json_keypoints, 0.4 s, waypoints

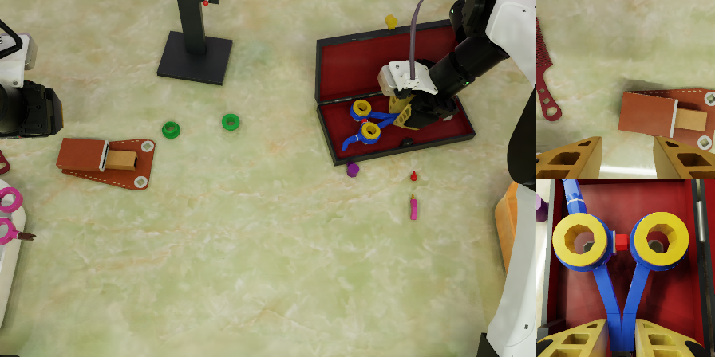R 435 -251 31, -11 51 -85, 98 20 -2, 16. L 356 298 140, 42 1 -91, 7 -100 2, 32. Camera 2 3 707, 42 -4 -91, -2 -100 4
{"right": {"points": [449.1, -311.5, 133.8, 417.5, -254.2, 31.6, 453.2, -247.1, 31.0]}, "left": {"points": [305.9, 296.5, 249.2, 358.0, 271.6, 140.8, 354.6, 323.9, 139.8]}}

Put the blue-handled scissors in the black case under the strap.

{"right": {"points": [450.6, -312.9, 133.6, 426.9, -254.7, 30.9, 446.5, -250.8, 30.5]}, "left": {"points": [305.8, 296.5, 249.4, 358.0, 272.0, 141.0, 354.6, 323.6, 140.0]}}
